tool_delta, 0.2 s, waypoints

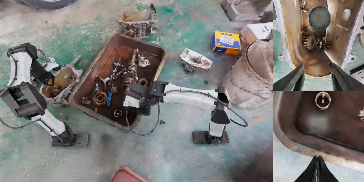R 11 774 294, -27 96 3, 7 -1 100, 4. L -496 750 452, 0 100 -1, 82 -1 -57, 44. Camera 928, 0 88 47, 100 0 0

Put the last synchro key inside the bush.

R593523547495503522496 L501500500500500500499
